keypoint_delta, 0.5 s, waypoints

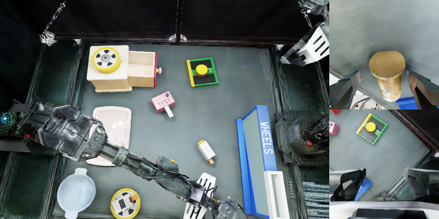R 345 480 354, -28 90 32, 75 0 66, 64. L 136 768 -41, 41 88 -22, 46 0 89, 64. Camera 784, -1 93 36, 100 1 0

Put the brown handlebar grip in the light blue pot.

R500500500500500500501500500 L500500502481500464519500537
